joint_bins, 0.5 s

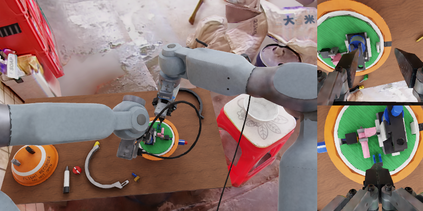R joints -138 -75 90 71 31 28 -73, 478 -7 592, -25 15 -96, 31 95 6, 0. L joints 110 65 -73 -119 8 -20 46, 402 83 622, 22 -1 -97, 27 96 5, 48. Camera 103 31 1381, 50 -4 -87, -8 -100 0

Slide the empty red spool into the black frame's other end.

132 153 127 154 129 100 150 0 119 101 156 105 183 119 111 125
